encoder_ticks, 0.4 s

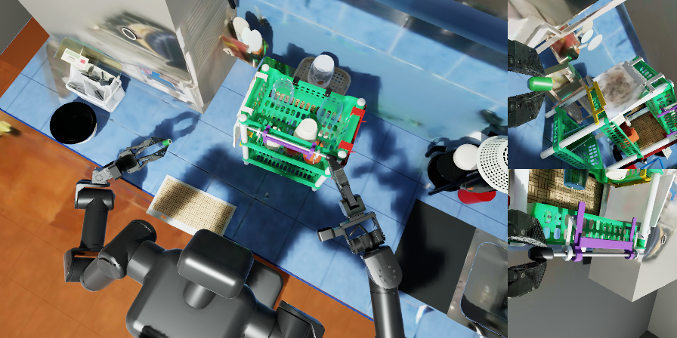R joints -2 -70 5 -122 30 -18 -10, 487 -152 490, 62 76 17, -25 -2 97, 20. L joints 32 23 39 -98 18 -35 -56, 353 409 256, 85 -53 -7, -48 -70 -52, 20. Camera 124 -81 1435, 24 12 -96, 46 -89 0
2028,1257,2101,665,2393,1842,1935,20,2409,2313,2493,930,2254,1655,1406,20

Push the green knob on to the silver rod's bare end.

2028,1257,2101,665,2393,1842,1935,0,2327,2319,2475,797,2063,1628,1462,0
